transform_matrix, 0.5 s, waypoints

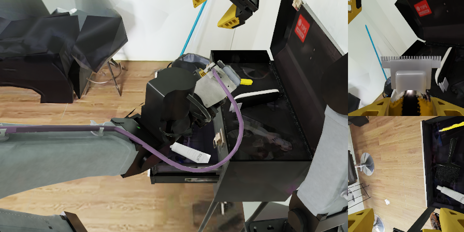R 393 -79 317, 33 51 -80, -16 -80 -58, 60. L 281 -74 211, 75 -63 -19, -63 -61 -48, 32. Camera -79 45 563, 62 -6 -78, -10 -100 0
right matrix: 0.931 -0.164 0.326 0.393 -0.319 -0.800 0.508 -0.079 0.178 -0.577 -0.797 0.317; gripper: 0.060
left matrix: -0.188 -0.633 0.751 0.281 -0.475 -0.610 -0.634 -0.074 0.860 -0.476 -0.186 0.211; gripper: 0.032

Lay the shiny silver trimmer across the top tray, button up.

right matrix: 0.962 -0.165 0.220 0.376 -0.271 -0.698 0.663 -0.072 0.044 -0.697 -0.716 0.309; gripper: 0.059
left matrix: -0.652 -0.537 0.535 0.276 -0.348 -0.415 -0.840 -0.053 0.674 -0.734 0.084 0.280; gripper: 0.022
